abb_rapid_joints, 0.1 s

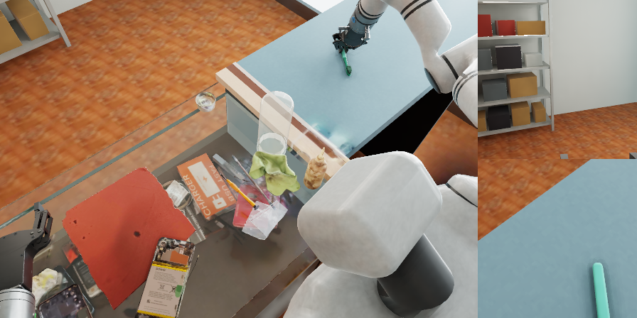R joints 39 77 -70 -58 -151 -91 208, 455 -534 12, 33 -28 -90, -65 -76 0, 10. L joints -1 -108 45 121 108 75 -151, 430 314 157, 92 -27 -27, -29 -96 -1, 62. Camera 45 200 651, 42 -36 -83, -65 -76 0
T_ROB_R: MoveAbsJ [38.8,76.6,-69.7,-57.9,-150.8,-90.6,207.8], vmax, fine, tool0;
T_ROB_R: g_MoveTo 9.6;
T_ROB_L: MoveAbsJ [-0.9,-107.7,44.9,121.5,107.6,74.7,-151.1], vmax, fine, tool0;
T_ROB_L: g_MoveTo 62.0;

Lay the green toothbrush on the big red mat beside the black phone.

T_ROB_R: MoveAbsJ [38.9,76.6,-69.6,-57.4,-150.6,-90.8,207.5], vmax, fine, tool0;
T_ROB_R: g_MoveTo 0.4;
